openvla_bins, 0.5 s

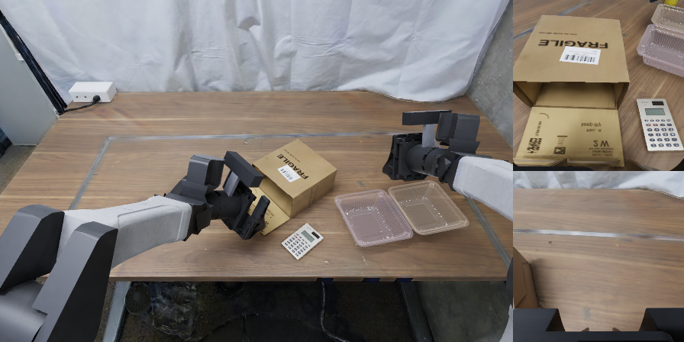R 328 -1 741, -18 -19 97, 98 -8 17, 26. L -11 108 709, 66 4 75, 61 54 -57, 68. Camera 638, -1 -69 -73

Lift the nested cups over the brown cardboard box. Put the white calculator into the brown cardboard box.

172 133 125 117 146 143 90 137 139 114 132 132 122 232
